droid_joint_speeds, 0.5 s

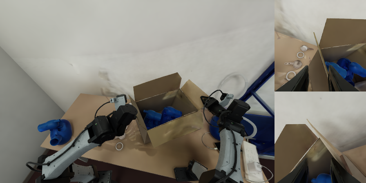R joints -37 64 65 -21 -44 34, 336 -414 360, 96 16 -25, -7 -69 -72, 37. L joints -62 83 103 -60 -45 -49, 270 63 408, 88 -15 -45, -1 -96 29, 33. Camera -69 9 880, 69 0 -72, -4 -100 -3

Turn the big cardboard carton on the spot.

[-0.08, 0.00, -0.19, 0.48, -0.12, -0.08, 0.65, -0.09, -0.01, -0.11, 0.08, -0.20, -0.13, 0.67]
